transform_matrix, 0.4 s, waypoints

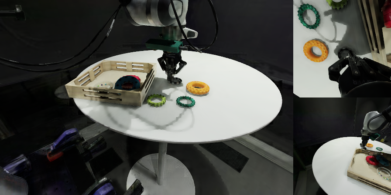R 648 77 13, 1 0 -100, -17 99 0, 11. Camera 167 -317 291, 55 64 -53, 75 -66 -2
matrix: -0.985 -0.171 0.007 0.648 -0.171 0.985 0.000 0.077 -0.007 -0.001 -1.000 0.013; gripper: 0.011

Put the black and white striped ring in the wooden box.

matrix: -0.984 -0.177 -0.004 0.626 -0.177 0.984 0.001 0.108 0.004 0.002 -1.000 0.089; gripper: 0.000
